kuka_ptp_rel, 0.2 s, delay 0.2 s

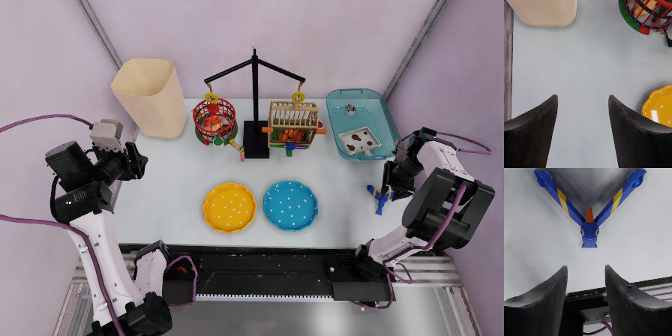R joints -27 94 65 -58 0 -9, 228 -424 78, 6 -2 -100, -32 -95 0, 35. L joints 29 47 58 -43 32 18, 248 355 286, 90 -11 -42, -12 -99 0, 48. Camera -123 9 849, 51 3 -86, 1 -100 -3

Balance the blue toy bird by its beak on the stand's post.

R: PTP_REL {A1 0.07, A2 0.08, A3 0.10, A4 -0.06, A5 -0.11, A6 -0.11}
R: GRIP(35.6)
L: GRIP(49.0)
